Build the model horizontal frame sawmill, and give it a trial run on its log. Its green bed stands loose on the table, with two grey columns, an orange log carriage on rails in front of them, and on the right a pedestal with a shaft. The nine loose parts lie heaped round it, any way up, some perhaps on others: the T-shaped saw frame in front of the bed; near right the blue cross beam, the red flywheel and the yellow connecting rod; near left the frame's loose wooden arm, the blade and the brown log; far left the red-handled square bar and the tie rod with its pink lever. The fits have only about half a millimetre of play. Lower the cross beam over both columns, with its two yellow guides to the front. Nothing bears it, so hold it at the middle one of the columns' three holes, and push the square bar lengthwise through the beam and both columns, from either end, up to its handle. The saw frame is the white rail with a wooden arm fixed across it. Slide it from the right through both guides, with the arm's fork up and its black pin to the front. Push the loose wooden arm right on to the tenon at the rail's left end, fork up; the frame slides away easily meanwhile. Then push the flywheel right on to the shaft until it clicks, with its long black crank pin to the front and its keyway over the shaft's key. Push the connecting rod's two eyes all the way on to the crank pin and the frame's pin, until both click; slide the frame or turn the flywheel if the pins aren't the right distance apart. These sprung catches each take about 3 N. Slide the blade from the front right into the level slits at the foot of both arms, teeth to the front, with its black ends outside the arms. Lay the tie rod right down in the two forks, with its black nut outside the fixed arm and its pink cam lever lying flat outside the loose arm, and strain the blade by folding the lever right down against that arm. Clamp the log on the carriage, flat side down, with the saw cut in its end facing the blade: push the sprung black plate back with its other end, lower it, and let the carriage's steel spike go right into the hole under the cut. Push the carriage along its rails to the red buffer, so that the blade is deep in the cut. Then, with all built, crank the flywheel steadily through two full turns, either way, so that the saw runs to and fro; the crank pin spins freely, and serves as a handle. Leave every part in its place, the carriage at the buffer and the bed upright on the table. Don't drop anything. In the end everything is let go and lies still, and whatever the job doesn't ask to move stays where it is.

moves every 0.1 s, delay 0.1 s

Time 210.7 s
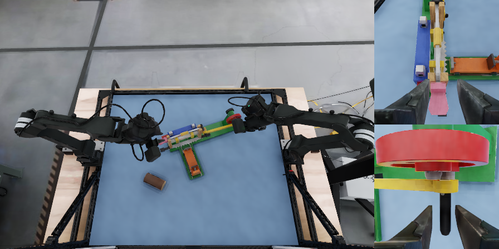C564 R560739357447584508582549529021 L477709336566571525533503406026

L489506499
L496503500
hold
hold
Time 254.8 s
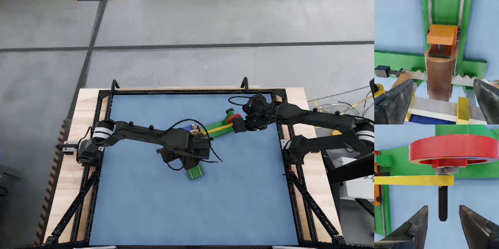C564 R561730355447584509582549528029 L501729332509594532407519469057

R515477497
R509487499
R503497499
hold
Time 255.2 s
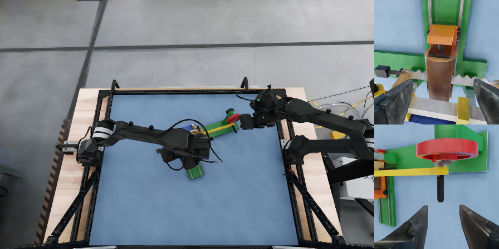C564 R564725354446584509582549528029 L501729332509594532407519469057

hold
hold
hold
hold
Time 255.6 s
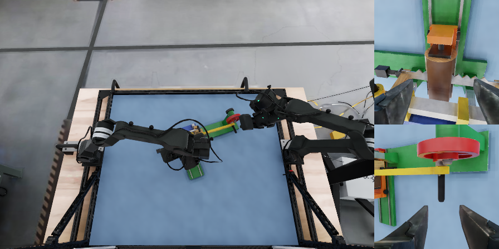C564 R564725354446584509582549528029 L501729332509594532407519469057

hold
hold
hold
hold
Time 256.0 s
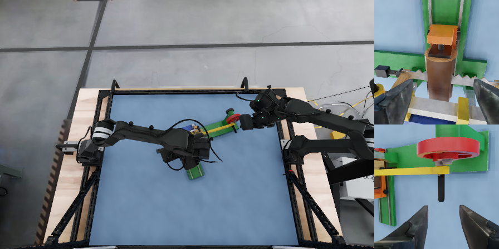C564 R564725354446584509582549528029 L501729332509594532407519469057

hold
hold
hold
hold
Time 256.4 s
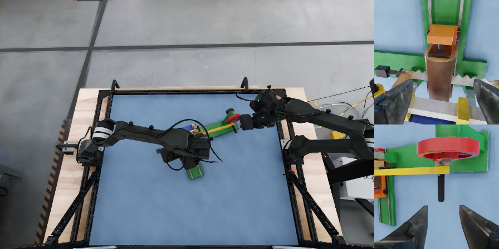C564 R564725354446584509582549528029 L501729332509594532407519469057

hold
hold
hold
hold
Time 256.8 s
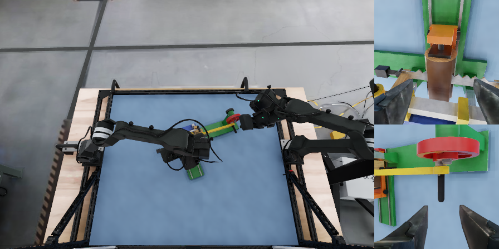C564 R564725354446584509582549528029 L501729332509594532407519469057

done
